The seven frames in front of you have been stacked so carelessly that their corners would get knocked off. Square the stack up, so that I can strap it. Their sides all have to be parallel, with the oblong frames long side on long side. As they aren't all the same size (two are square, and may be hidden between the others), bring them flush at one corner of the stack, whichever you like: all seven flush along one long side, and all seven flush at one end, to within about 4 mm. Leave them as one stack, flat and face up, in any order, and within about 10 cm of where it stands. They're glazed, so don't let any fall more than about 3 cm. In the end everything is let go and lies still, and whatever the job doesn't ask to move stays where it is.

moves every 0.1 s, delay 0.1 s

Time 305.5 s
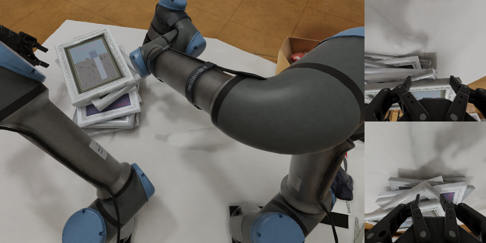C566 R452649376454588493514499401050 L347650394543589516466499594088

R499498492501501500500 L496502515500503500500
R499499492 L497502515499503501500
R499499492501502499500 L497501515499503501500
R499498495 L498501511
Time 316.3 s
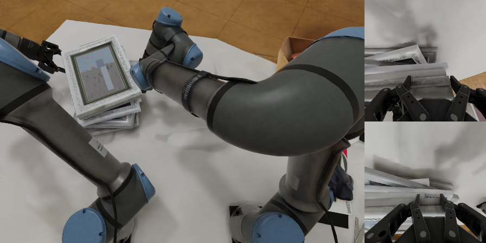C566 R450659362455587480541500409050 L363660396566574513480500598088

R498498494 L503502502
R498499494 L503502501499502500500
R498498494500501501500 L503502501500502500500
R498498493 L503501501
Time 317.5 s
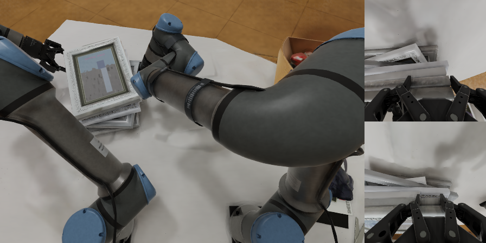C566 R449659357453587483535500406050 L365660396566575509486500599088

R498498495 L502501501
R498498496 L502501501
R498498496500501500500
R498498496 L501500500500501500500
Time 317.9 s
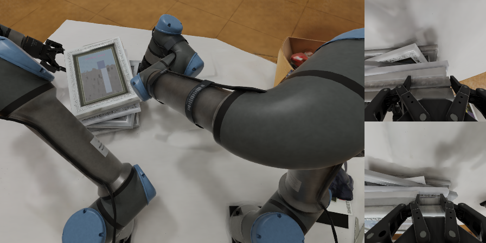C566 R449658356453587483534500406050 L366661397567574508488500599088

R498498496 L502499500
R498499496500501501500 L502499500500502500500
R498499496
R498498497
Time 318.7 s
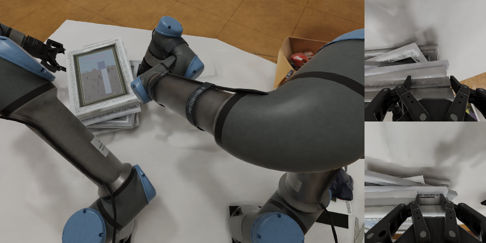C566 R448658355453587484532500405050 L366661397567574507489500599088

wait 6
R502500500 L498500501
R505500501 L496500503
R507503499 L492502505
R508506498 L489504505
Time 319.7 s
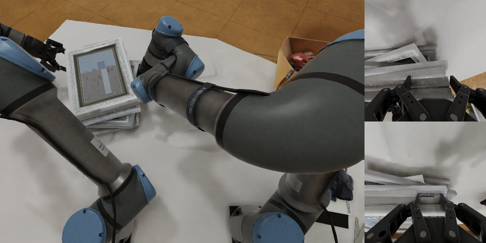C566 R449658354453586484533500406050 L365661397567574507490500599088

R507510497500501501500 L489508505500499499500
R507512497499502502500 L490511505
R507512498 L493511504500499498500
R505514498 L495512503
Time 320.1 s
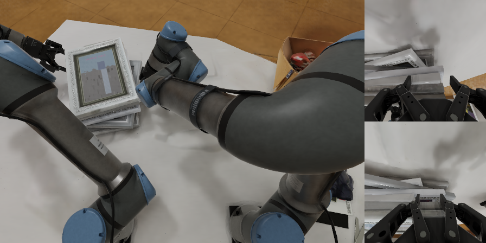C566 R451661353451586484532500405050 L362664399568573507489500599088

R504515498500501501500 L496513502500498498500
R503516498 L497515503
R501515497499501501500 L500515501500498498500
R499515498499501501500 L503515500
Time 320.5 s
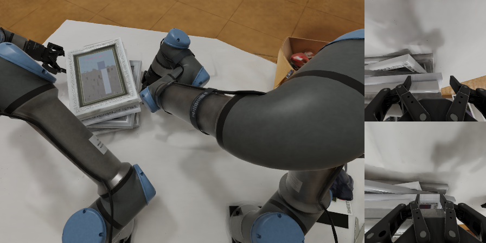C566 R452665352449585484531501405050 L361669400569572508488501599088

R497514497 L506511497501499498500
R495513497499501501500 L507507496
R495508498 L507502496
R495505499 L505499497
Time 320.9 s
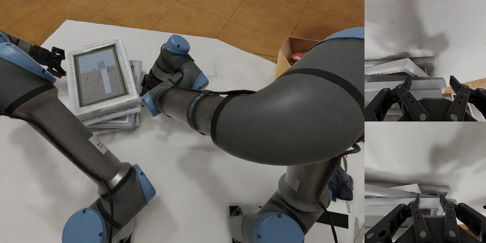C566 R450669351448584484530500405050 L364673399570570509487500599088

R497502499 L504498498
R497502499 L504497498
R497501498500501500500 L504497499
R497501497500502500500 L506497499
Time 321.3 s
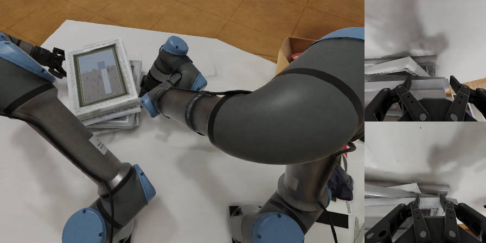C566 R449670350448584484530500405050 L365673398570570509487500599088

R498501495500503499500 L505498500500502500500
R499500495500503500500 L505498501
R498500493501503500500 L506498502500504500500
R498500492500503500500 L506500502500504500500
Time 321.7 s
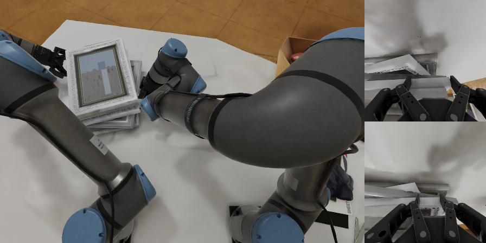C566 R448670349448584485526500404050 L367672399570571508489500599088

R498500491500504500500 L508500503500505500500
R498499491500505500500 L508500503499504500500
R498500489500506500500 L509500503500505500500
R497500488500506500500 L509500503500506500500
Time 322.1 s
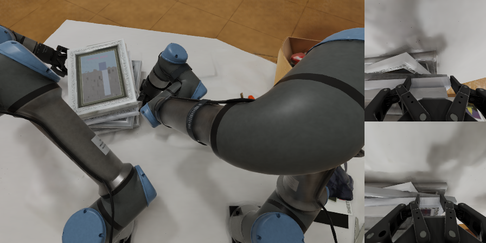C566 R448670345447584488521500402050 L369672400570571504494500600088

R498500492500504500500 L507501502500504500500
R498499493500503500500 L507501502499503500500
R498499493500503500500 L507500502500503499500
R497500491500504500500 L508500502500505499500
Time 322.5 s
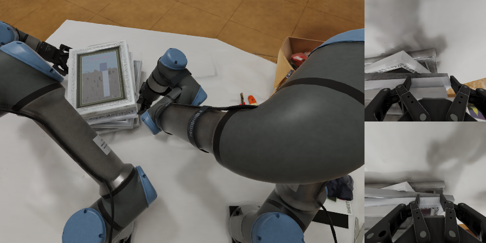C566 R447670342446584491516500401050 L371672400570571500500500600088

R498500495 L505500501500503500500
R498500496500503500500 L505501501499503500500
R498500495 L505500501
R498500494500503500500 L507500502500503500500
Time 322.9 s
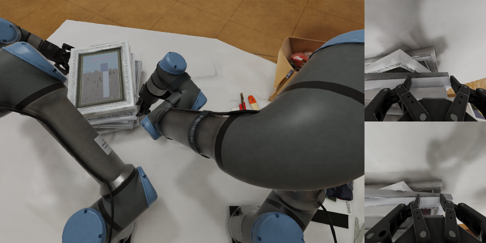C566 R446670340446584493512500401050 L373672401571571497504500600088

R498500495500503500500 L506500501500503500500
R498500495500503500500 L506500501500503500500
R498500496501503500500 L505500501500503499500
R499500496 L505500501
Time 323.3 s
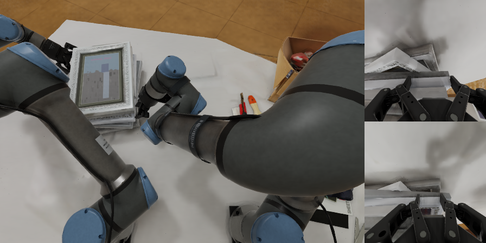C566 R446670338446584495509500400050 L375672402570571495507500600088

R499500497 L505500501500502500500
R499500496500502500500 L504500501
R499500498 L503500501
R499500498 L503500501500501500500
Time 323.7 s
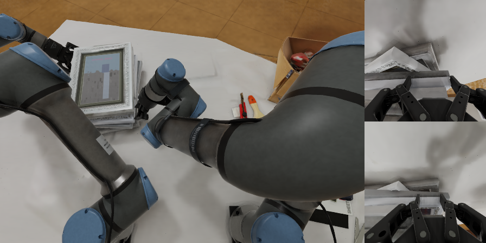C566 R445670336446584497506500400050 L376672402570571493509500600088

R499500499 L503500500500502500500
R499500498500501500500 L504500500
R499500498 L503500500
R499500498500502500500 L503500500499501499500
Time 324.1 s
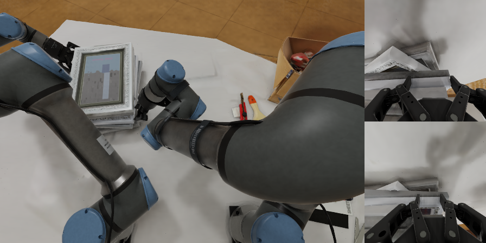C566 R445670336446584497505500400050 L377672402570571492511500599088

R499500497 L504500501
R499500498 L503500500
R499500498500501500500 L503500500500501500500
R499500499 L503500500
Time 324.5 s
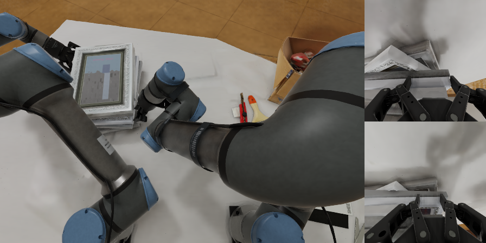C566 R445670335446584498504500400050 L377672402570570491512500599088

R499500498500502500500 L504500501500502500500
R499500498 L504500501
R499500498 L504500501
hold
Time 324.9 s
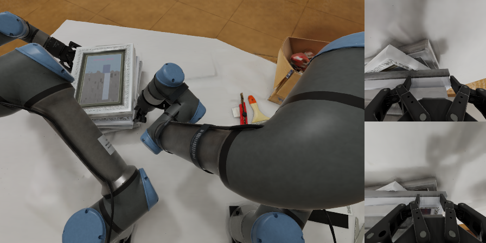C566 R444670334446584499502500400050 L378672403570571490514500599088

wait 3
R502500500 L499500501
R505500500 L498500503
R508501499500503502500 L495500507500502501500
R510502498501505504500 L493501509500504502500
R508504494501508506500 L492502511501505502500
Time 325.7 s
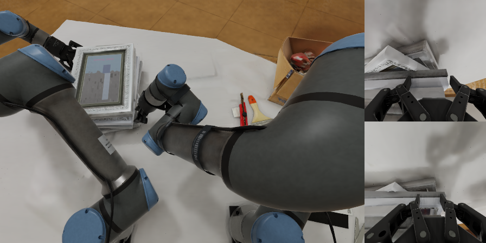C566 R446670333445583500500500400050 L377672404570571489515500599088

R505506491501508507500 L492503512501505502500
R502506491500507506500 L494503511501504502500
R500508491501506505500 L496504509500504502462
R499509490501507506500 L497504508500503501462
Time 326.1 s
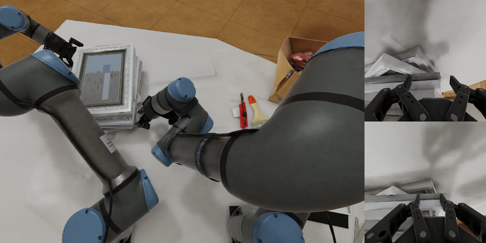C566 R447671330438578506491501400050 L375673408567573486521500598087

R497511487501509507500 L497504509500503501464
R498509491500507505500 L498503506500502501481
R496508492500506505500 L500503505500503501500
R494508493501507506500 L502504504
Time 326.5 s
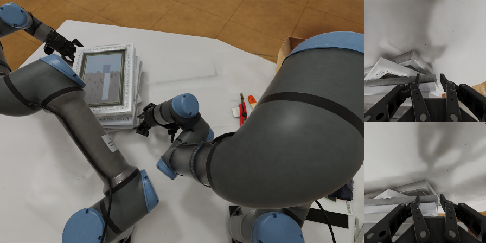C566 R446673326433573513482501402050 L374674411565574483525500597051

R495508493501506505500 L502503504500502501500
R494506499501505504500 L503502499500502501500
R493505503500505504500 L504501497501503502500
R492504504500504503500 L506501495
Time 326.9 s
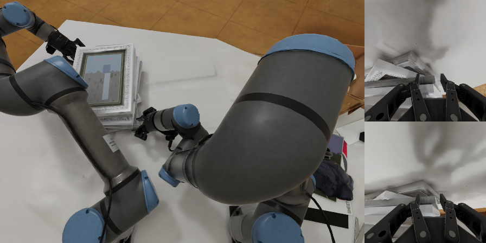C566 R444675325429568519475501403050 L375675411564574481528501596051

R494503505 L505498496
R496501505 L503497496
R498502505 L502497497
R500501505 L501497496500499500500
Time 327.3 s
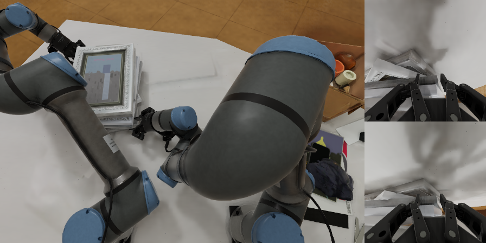C566 R441676326428567520473500404050 L377676410563575481529500596051

R501501506500499500500 L501497495500498500500
R502501505500498500500 L498497495500497500500
R504502504500497500500 L495497495500497500500
R505502503500497499500 L494498494500496500500
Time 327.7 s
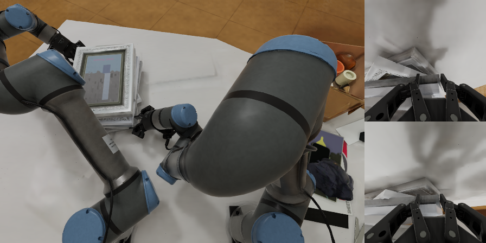C566 R441675327428566519475500403050 L378675408564575482527500596051

R506502504500497499500 L493498493500496501500
R507502505500496499500 L492498492500495501500
R508501506500496500500 L492498491500495500500
R508501507500495500500 L491498490500494500500
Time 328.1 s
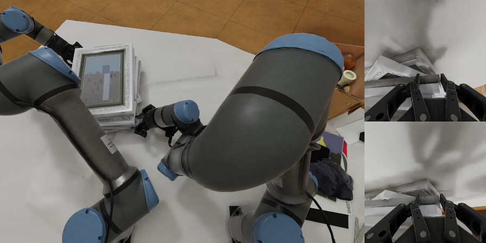C566 R443676328427567515480500402050 L376675406565575485522500598051

R508501507500495500500 L491498489500494500500
R509501508500495500500 L490498488500494501500
R510501508500495500500 L490499487500493500500
R510501509500494500500 L490499487500493500500
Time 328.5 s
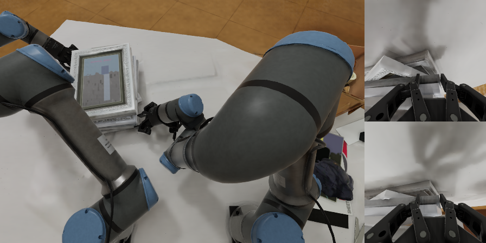C566 R446675329426567510487500401050 L373675403565575490515500599051

R509502509500493499500 L490498486500493500500
R507502508500496499500 L493498490500495500500
R507502508500496499500 L493498490500495500500
R508501509501495500500 L493499489500494500500
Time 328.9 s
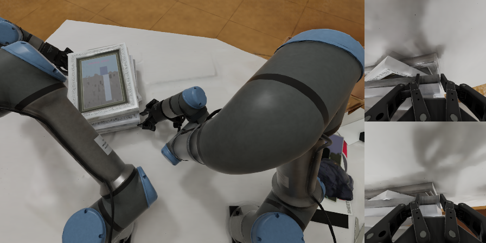C566 R448676331426567503495500400050 L370675399566575495507500600051

R507501508501496500500 L493498489500495501500
R506501507500496500500 L493498489499495500500
R506501508500495500500 L493498488499494500500
R506501508500495500500 L493499489499495500500
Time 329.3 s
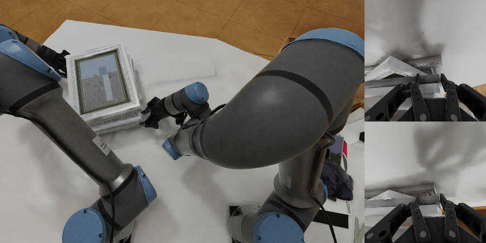C566 R450676333426567499501500400050 L368675395566575500501500600051

R506501508500496500500 L493498489500495500500
R506501508500495500500 L493499489500494500500
R506501508500496500500 L494499489500494500500
R505502507500496500500 L495498490500495501500
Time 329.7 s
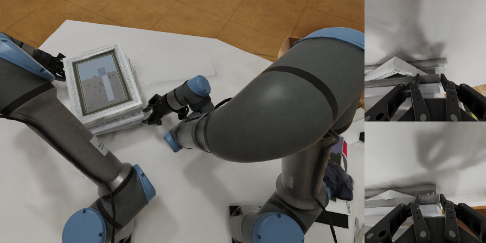C566 R452675335426567494508500400050 L366675391566575504493500600051

R505502507500496499500 L495498489500496500500
R506502508500495499500 L494499488500495500500
R505501508500496499500 L495499490500495500500
R505500508501497500500 L495499490500495500500
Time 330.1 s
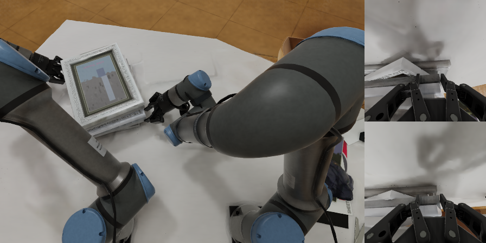C566 R454676337427567489514499401050 L364675388566575508488500599051

R504501507501497500500 L495499490500496500500
R503501505 L497499493
R503501505500498500500 L497499494499498500500
R503501505500498500500 L497499493499497500500
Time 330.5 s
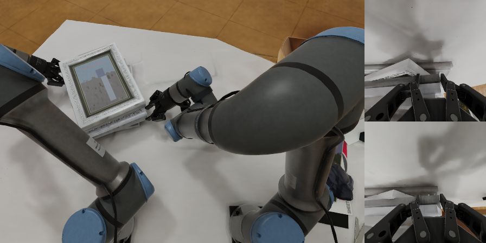C566 R455676338427567487518500402050 L363675386565575511484500599051

R504501506500497500500 L497499492499496500500
R503502505 L497499493500497500500
R503502505500498500500 L498499494500498500500
R502502505 L497499494500498500500
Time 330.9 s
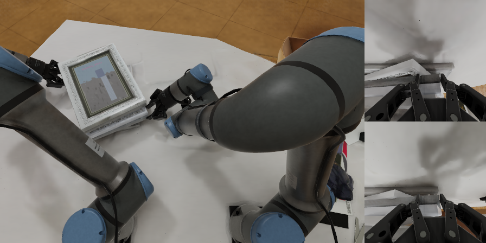C566 R455675340427567484521500402050 L362675384565575513480500598051

R503502505500498499500 L498499494
R502502504 L498499494500498500500
R503502504500498500500 L498499495
R502501504 L499500496500498500500
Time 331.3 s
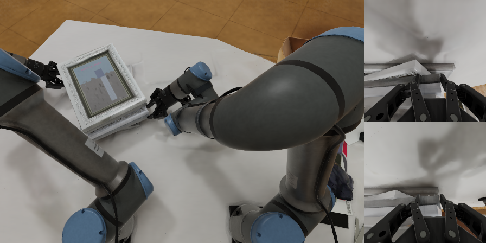C566 R456676340428567482524500403050 L362675382565575515478500598051

R502501504 L499500496
R502501503 L499499496
R502501503500499499500 L498499495499499500500
R502501503 L498499496
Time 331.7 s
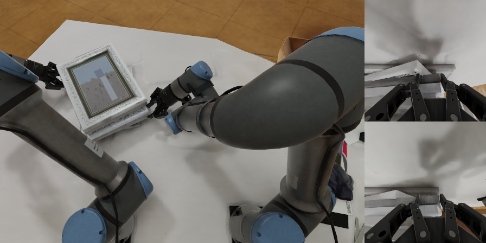C566 R456676341428567481525500403050 L361675381564575516477500597051

R502501504 L498500495499498500500
R502500504500499500500 L499500496
R501500503 L499499496
R501500502 L499499497500499500500
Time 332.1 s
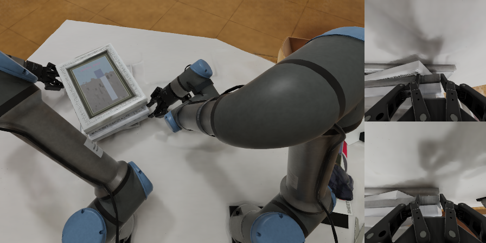C566 R457676342429567480527500404050 L361675380564575516475500597051

R501501502 L499499496
R501501502500499500500 L499499496500498500500
R501501503 L499499496
R501501503 L499500496
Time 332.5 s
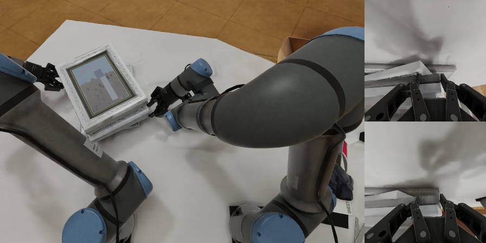C566 R457676342429567479528500404050 L361675380564575517474500597051

R501501502 L499500497
R501501502 L499500498
L500499498
L500499498
L500499498
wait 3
R501501502500499500500 L499499497500499500500
R502501503 L499499495500498500500
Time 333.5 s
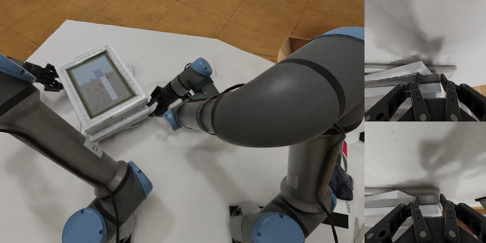C566 R457676342429567479528500404050 L361675379564575518473500596051

R502501503500498500500 L499499493500497500500
R503501504500497500500 L498500492499497500500
R503501504500496500500 L498500490499496500500
R503501505500496500500 L498500489499496500500
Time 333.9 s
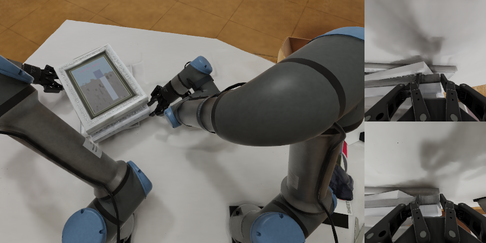C566 R457676343430567477531500405050 L360675377563575520470500595051

R504501505500496500500 L498499488500496500500
R503501505500496500500 L498499488500496500500
R503501504 L499499491500497500500
R502501504500498500500 L498499492500497500500
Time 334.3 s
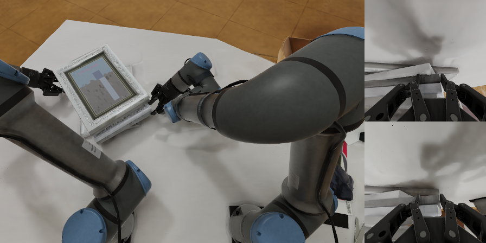C566 R458676345431567473536500407050 L360675374562575523466500594051

R502501504500497500500 L499499492500497500500
R503501505500497500500 L498499490500496500500
R503501504500497500500 L499499490499496500500
R502501504500497500500 L499499491499497500500
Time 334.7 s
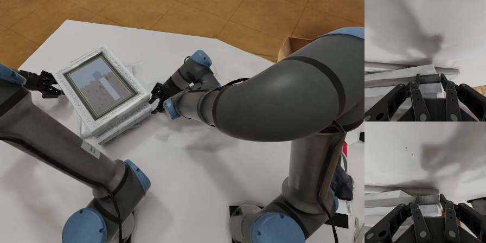C566 R459675346432567471539500408050 L359675371561575525462500592051

R502502504 L499499492500497500500
R502502504500498500500 L499499493
R502502503 L499500494500497500500
R502501503500498500500 L499500494
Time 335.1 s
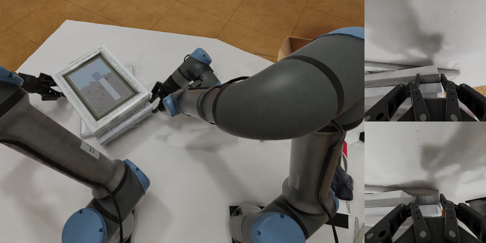C566 R460676347432567469542500409050 L359675369560575527459500591051

R501501503 L499499494
R501501503500498500500 L500499494500498500500
R501501502 L500499495
R501501502 L500499496
